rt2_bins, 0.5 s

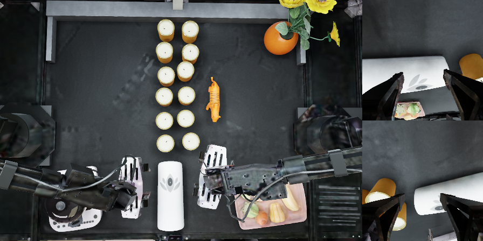R -104 -64 101, -7 19 -98, -98 19 10, 54. L -131 85 78, 0 -28 -96, 100 1 0, 54. Camera -9 6 856, 7 -3 -100, 0 -100 3

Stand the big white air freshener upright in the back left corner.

0 112 133 118 137 117 153 1 128 129 126 129 127 128 0
